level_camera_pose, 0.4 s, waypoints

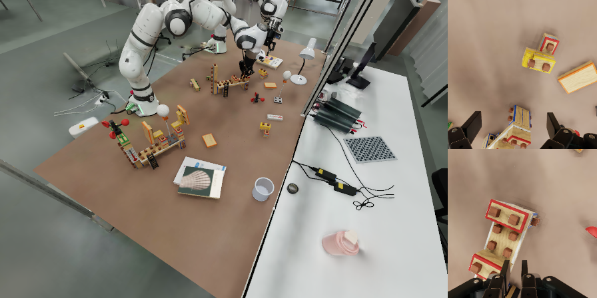R 186 717 1208, -13 97 19, 71 23 -67, 19. L 344 669 1460, -26 89 -36, 83 2 -56, 84. Camera 860, 5 80 60, 100 -6 0
R546679552487597519571523433019 L586667615474589464583502444084

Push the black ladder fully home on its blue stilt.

R531679536477585547590537477019 L562664594483595475572495431083
